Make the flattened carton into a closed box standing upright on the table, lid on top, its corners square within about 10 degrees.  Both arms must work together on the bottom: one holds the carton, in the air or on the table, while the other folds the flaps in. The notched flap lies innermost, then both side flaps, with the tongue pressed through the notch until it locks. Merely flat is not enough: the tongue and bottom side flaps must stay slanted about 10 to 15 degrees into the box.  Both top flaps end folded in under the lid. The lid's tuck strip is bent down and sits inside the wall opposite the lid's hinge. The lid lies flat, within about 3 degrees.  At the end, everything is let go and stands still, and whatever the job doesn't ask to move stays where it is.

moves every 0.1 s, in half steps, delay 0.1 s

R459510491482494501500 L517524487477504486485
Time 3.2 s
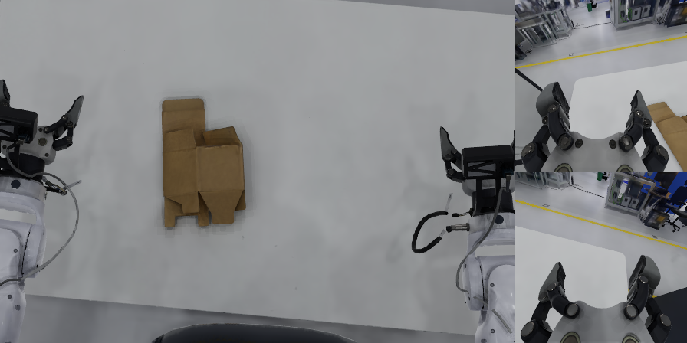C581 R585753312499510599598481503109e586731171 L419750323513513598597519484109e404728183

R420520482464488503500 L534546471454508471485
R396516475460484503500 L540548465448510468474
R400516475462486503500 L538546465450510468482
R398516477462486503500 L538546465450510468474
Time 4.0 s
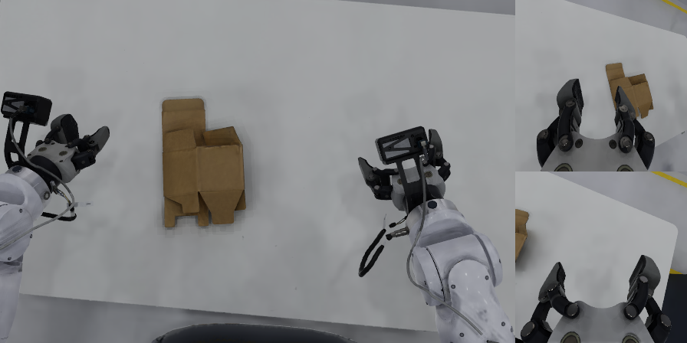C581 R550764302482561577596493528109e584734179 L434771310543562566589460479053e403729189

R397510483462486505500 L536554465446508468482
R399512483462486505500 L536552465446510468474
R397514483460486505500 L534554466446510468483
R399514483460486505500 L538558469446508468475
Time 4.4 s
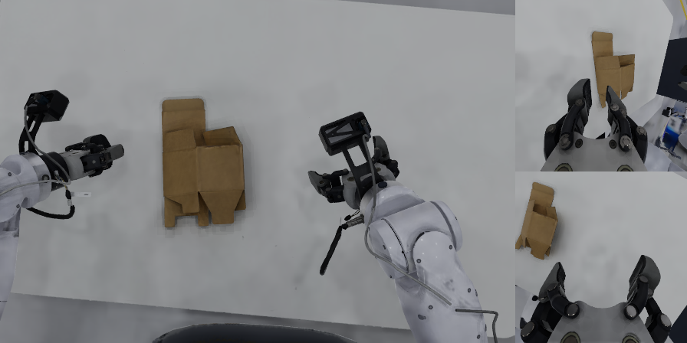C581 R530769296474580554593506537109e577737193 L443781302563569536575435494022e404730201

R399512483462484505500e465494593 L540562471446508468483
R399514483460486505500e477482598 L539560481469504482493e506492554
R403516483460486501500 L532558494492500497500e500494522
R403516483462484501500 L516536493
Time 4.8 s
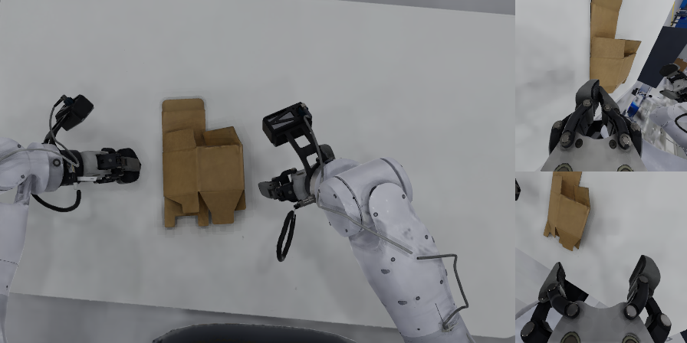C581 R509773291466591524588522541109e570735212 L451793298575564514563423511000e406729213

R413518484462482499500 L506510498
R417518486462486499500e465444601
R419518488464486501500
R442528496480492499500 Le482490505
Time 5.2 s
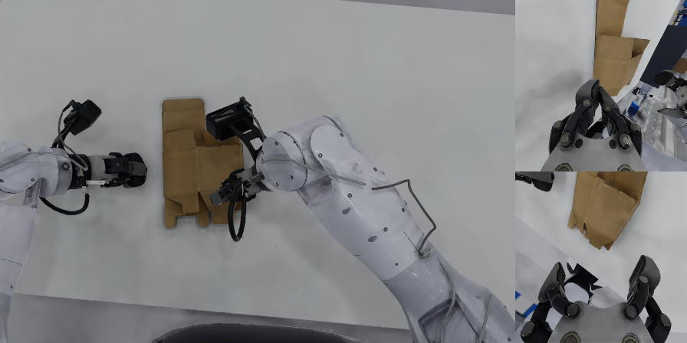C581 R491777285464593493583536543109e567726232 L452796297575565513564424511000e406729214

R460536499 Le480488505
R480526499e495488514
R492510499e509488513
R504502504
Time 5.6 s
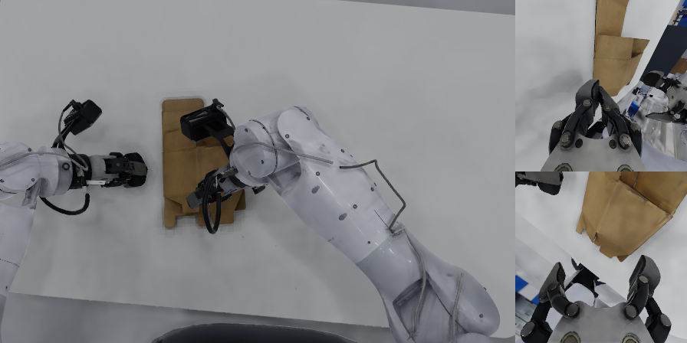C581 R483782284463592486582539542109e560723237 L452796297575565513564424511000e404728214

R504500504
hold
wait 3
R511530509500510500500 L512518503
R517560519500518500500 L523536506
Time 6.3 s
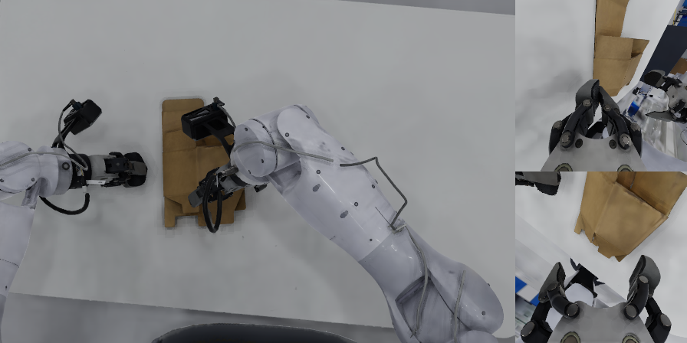C581 R483783286464592487583538542109e561722238 L452796297575565514564424511000e404728215

R515576509498512498500 L526542500
R500570500e488500501 L520538497
R482542495e484494507 L518522499
R478518496 L520510499
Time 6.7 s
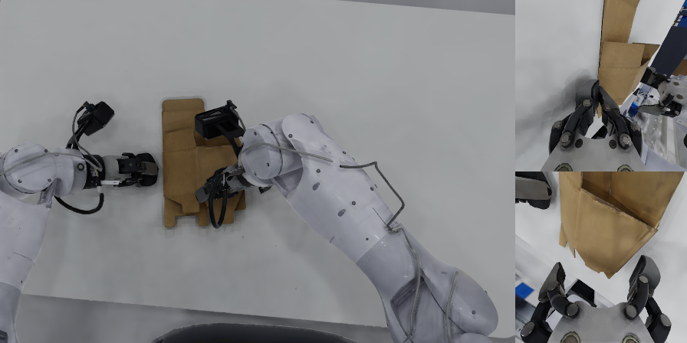C581 R485796287463592489585538536109e560723237 L456803298575565514564424511000e408729217

R476494500 L512502499
R480484499 L504502498
R476474500 L498500498
R466466498502500498500 L496498498
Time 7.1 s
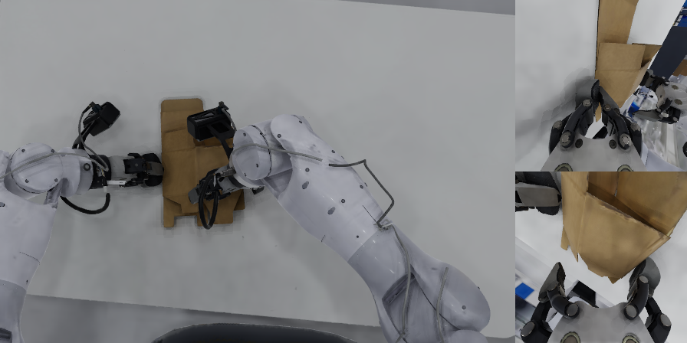C581 R482795287464593489586538535109e557722238 L458803298575564514564424511000e409729218

R460468497506498494500 L496498498
R454472495507496491500e475478522 L498500496
R462480497506498494500e481478521 L500502496
R476488500504498496500 L500504494e490496503
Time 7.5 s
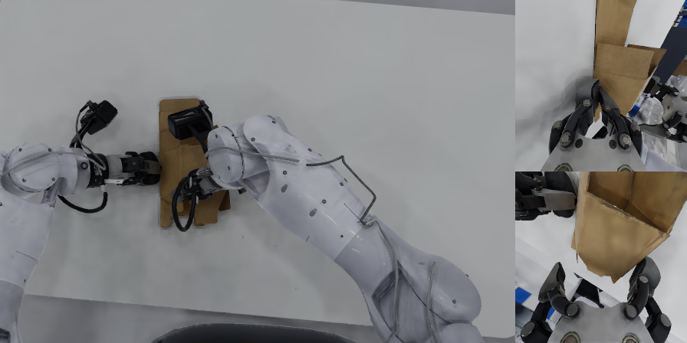C581 R475790287469595492588532536109e554719240 L457802299575565514564424511000e408729218

R490496501 L502504494e492496503
R494498498 L502504494
R496498498 L502502496
R496498498 L502502496
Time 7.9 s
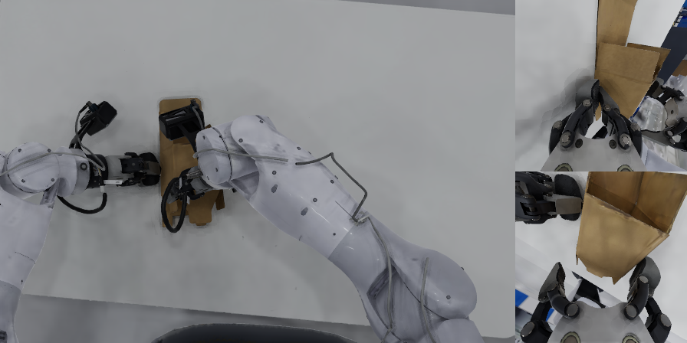C581 R474790287470595493588531536109e552718242 L457802298575565514564424511000e407729218

R496498498 L502502496
R496498498 L502502498
L502502498
L502502498
L502502496
L502502496
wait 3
R505502514 L497502486
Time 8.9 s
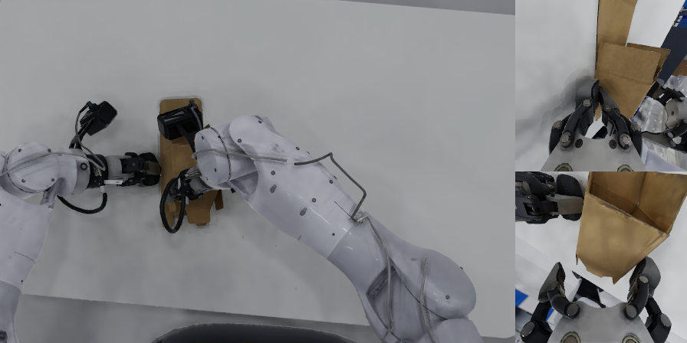C581 R473789287470595493588531536109e552718242 L457802298575565514564424511000e407729218

R510504525 L494502476
R518500529498488504500 L508502475500496500500
R522496526498478506500 L525498482500492500500
R531502534504488494500 L545496487500486498500
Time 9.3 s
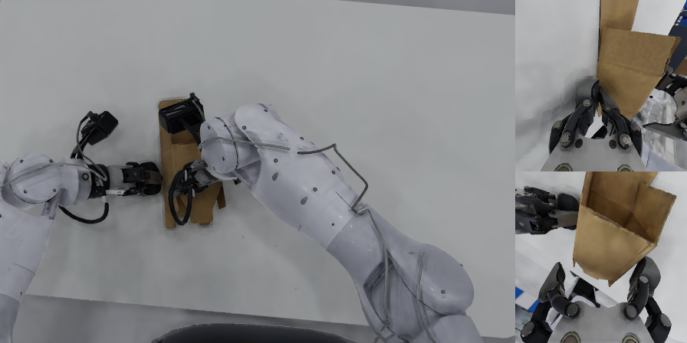C581 R475790290469594490584533543109e550715244 L459803294575565514564424513000e407730213

R533510542509498483500 L555496490502482500500
R533512544511500479494 L560496494502478500500
R535512548511500479494e474464522 L562494498502474498500
R525508542513500485493e487474517 L548496501502482498500
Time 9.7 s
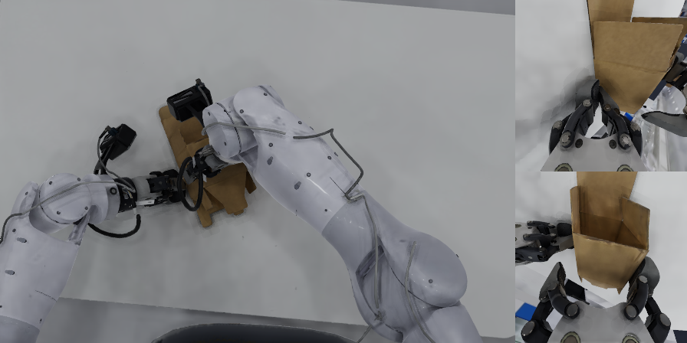C581 R482792298479598493586521547106e547711247 L470803292572565525561424522000e410733205

R521506537515500491500 L534496502
R515504519506512496500 L499498518
R516502505496524496500 L478498528500502500500
R510500499496516498500 L478498524
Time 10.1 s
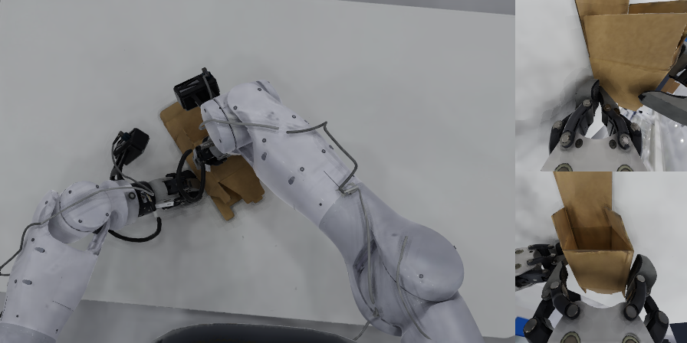C581 R485793304486599500589513543100e546708249 L475803292572564528559423524000e414734202

R506502500 L487500513
R504502500 L496500502
L498498502
L498498504
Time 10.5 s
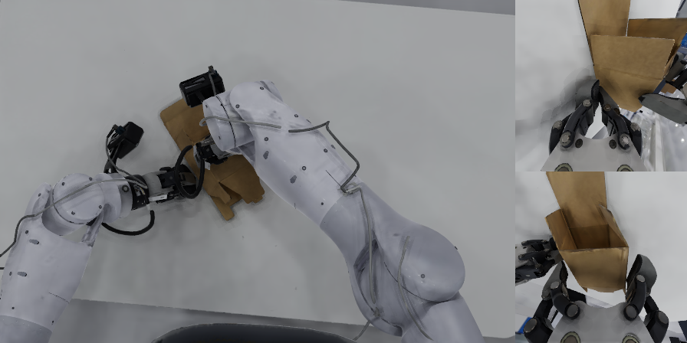C581 R486793304486599500591513539100e546708249 L473803294571564528560423524000e413734205

L498498504
L496498502
L496498502
L498498504
L498498504
L496498502
L496498502
L496498504
L496500502
L496500502
R490498499504482500500 L506500500
R480498499508462501500 L514498495
R480496497506474498500 L512498495
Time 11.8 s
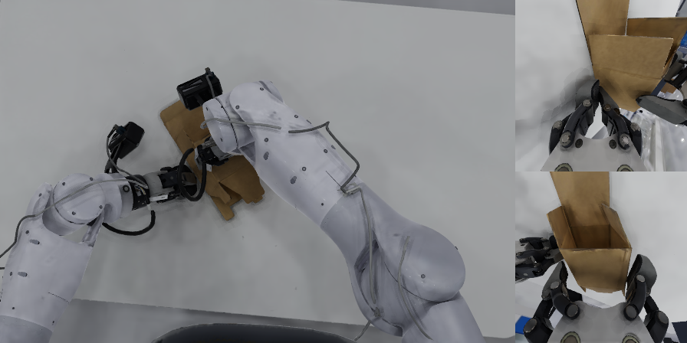C581 R485793303486599500587513547100e546708249 L474803294571564528559423524000e413734205

R486494497506494494500 L502500500
R477492490504498494494 L496500502
R467492482504498496494 L496500502
R475496488 L496500502
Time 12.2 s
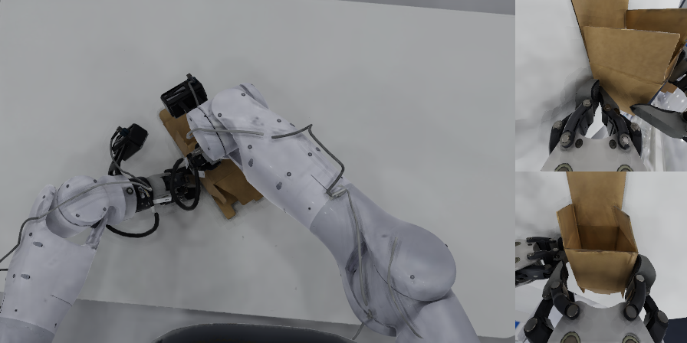C581 R482792302489599502584508553097e544707249 L475803293572564528559423524000e413734204

R490500495 L496500502
L496500502
L496500502
hold
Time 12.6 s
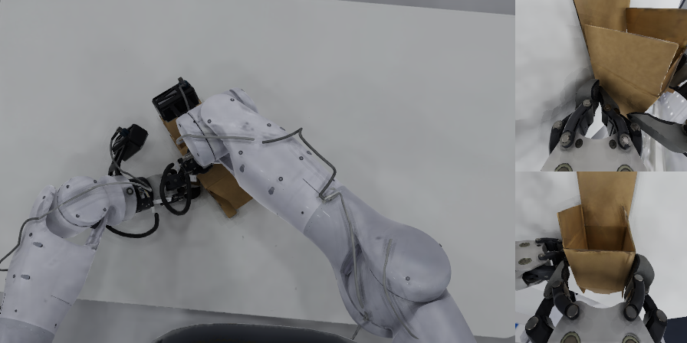C581 R480792301489599503584508553095e542707248 L474803293572564528559423524000e413734204

hold
hold
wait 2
R500512506500496500500 L487488491
R503526514 L475476482
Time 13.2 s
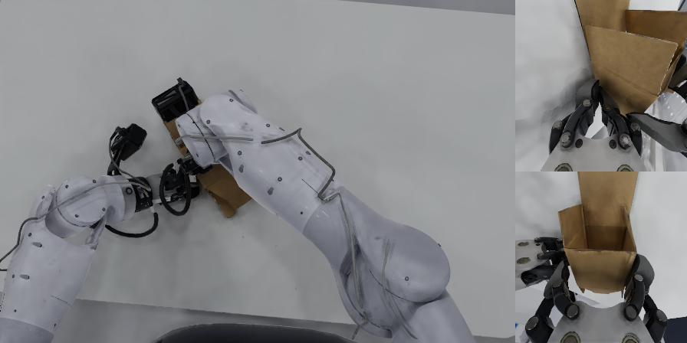C581 R480792301489599503584508554095e542707248 L474802293571564528559423524000e412733203

R505516512500498500460 L454456469
R502502504500500500460 L443440462
R513500489497502488460 L445438464
R526500474496504478460 L458440469
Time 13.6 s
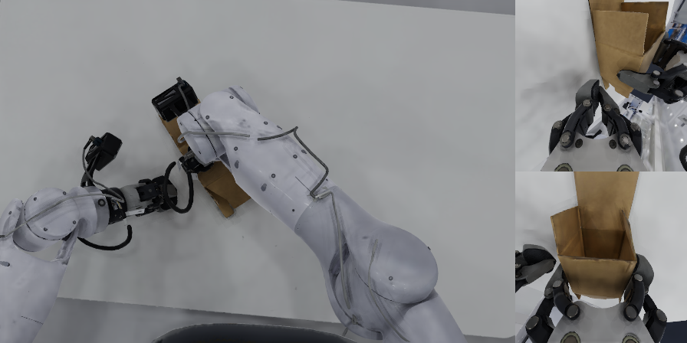C581 R480795302489599502583508556094e538706248 L465795288571564528559423524000e406731196

R519480481497500484460 L476448476502494494500
R508462493 L489454481501488486500
R506456506501510508490 L504456478501486482500
R508462503501518518490 L509454479503486484500
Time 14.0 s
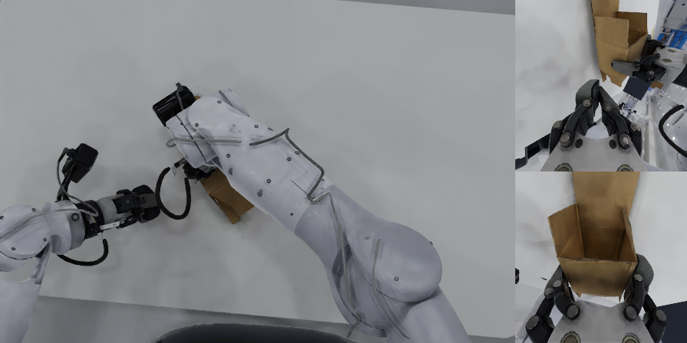C581 R482790299498600500584502554093e542706249 L459783282574559533553420527000e401727186

R520470501500530532490e612524502 L513458483503486484500
R522474498499540544490e629536483 L513462487501486482500
R536476501499544546490 L515466487501486482500
R536480497497546548490 L513466487501486484500
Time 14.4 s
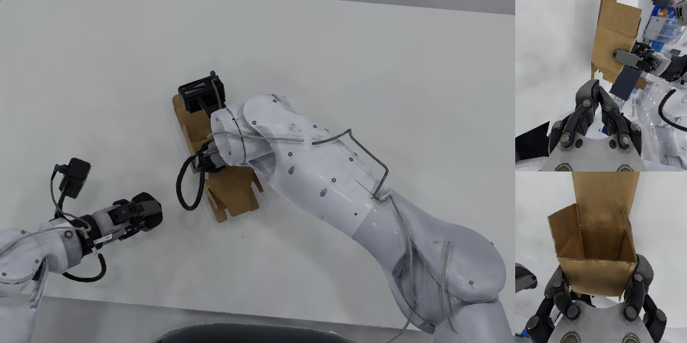C581 R484783300473596505591524533093e561712247 L462775279577549541539413531000e405727176

R534482496497544548490 L513466485501486482500
R532484494497544546490 L513466487503486482500
R530486494497546546490 L513468487503486482500
R529486492497546548490 L513466487501486482500
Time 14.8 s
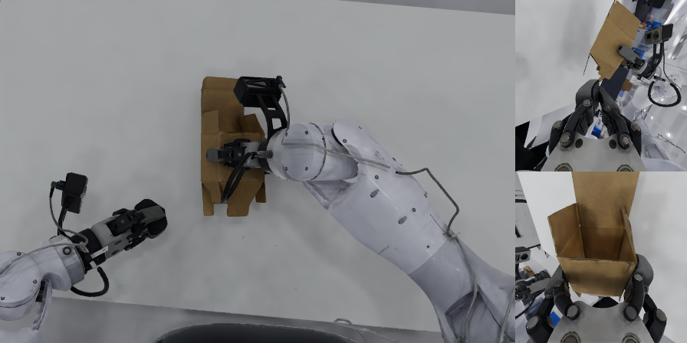C581 R489778300445582518584555505093e578723231 L464768276578539549525409533000e410726168

R531488490495544548490 L513464485501486484500
R531488492495544546490 L515464487501486484500
R532488494497546546490 L520470493501486482500
R529486492497546548490e476536383 L522474498503486482500
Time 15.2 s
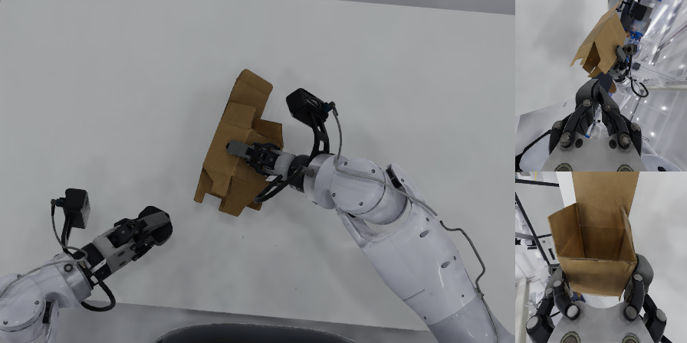C581 R495773301429560538557580481093e582733210 L467762274576529558510407534000e416724161

R529488490495544548490e462528388 L529488508501492490500
R526486492495544548490 L533500518
R528486494495546548490 L540506531
R528484494497546548490 L547512537
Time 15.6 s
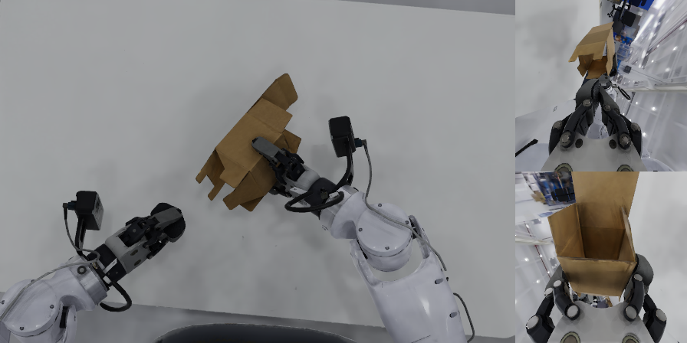C581 R500769301429534561518593468093e575738190 L472760276575525562503406534000e421725160

R516494495498526528490 L540510529
R504504494497508508490 L530508522
L515504511
L508500503
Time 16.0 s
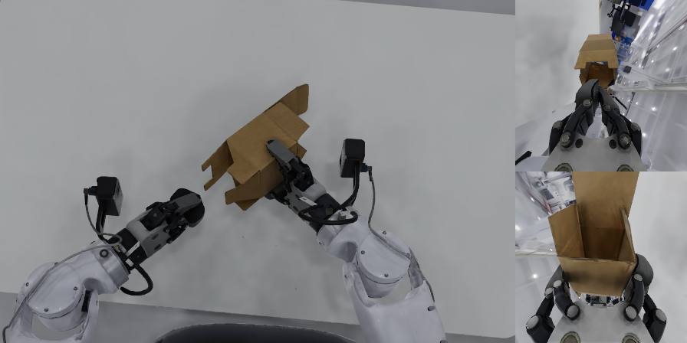C581 R503768300434524571497594466093e569738181 L479762281575524562503406534000e424729166

R502496502
R502496502
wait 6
L521512515494496494500
L542522529485492491500
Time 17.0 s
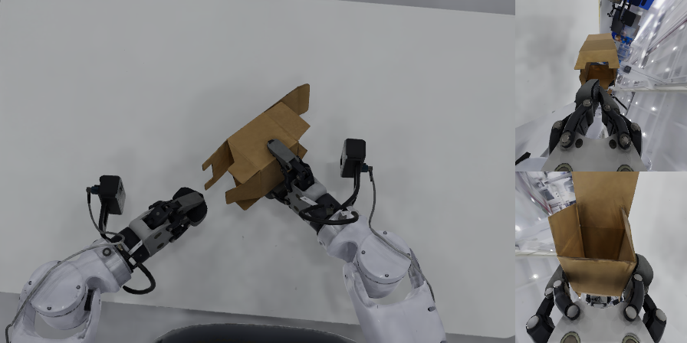C581 R503768300434524572497594466093e569738181 L479762281575524561503406534000e425729166

L555522534490496495500
L553516536
L546508521
L538502503
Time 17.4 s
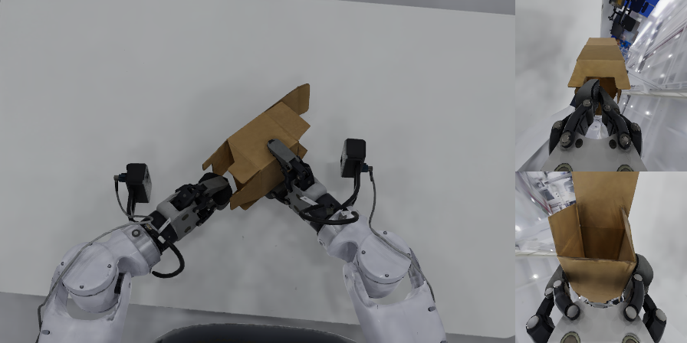C581 R503768300434524572497594466093e569738181 L490766289574526563498408540000e431733172

L526500492
L519496491
L508482501
L501468514
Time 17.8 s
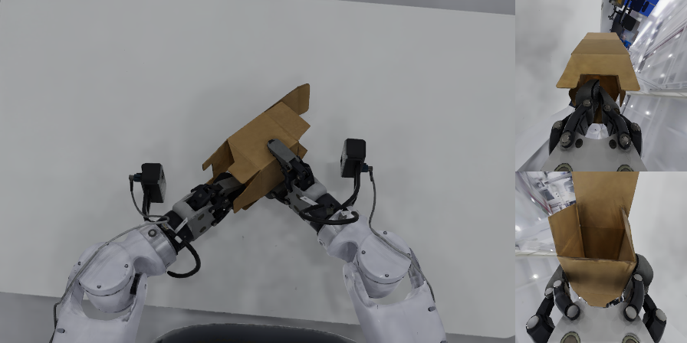C581 R503768300434524572497594466093e569738181 L495765288574526562498408540000e434733173

L496462522
L494466525
L474488498
L456506471
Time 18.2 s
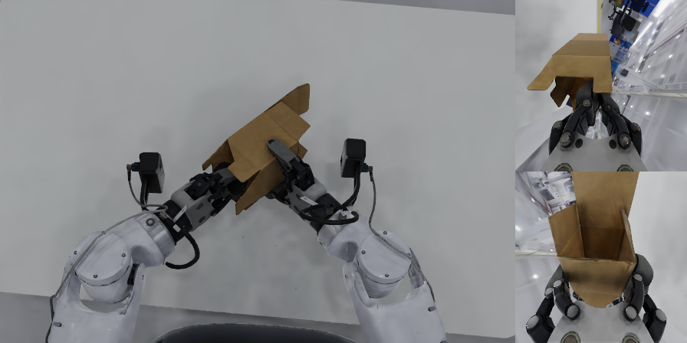C581 R503768300434524572497594466093e569738181 L494759291574526562498408540000e433734174

L441530458
L439534458
L436536497
L436532531
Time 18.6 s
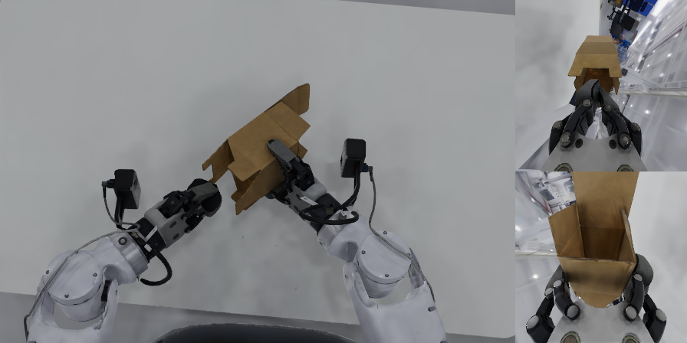C581 R503768300434524572497594466093e569738181 L483764285574525562498408540000e429732170

L452526556
L468530560
L508524552
L537520543
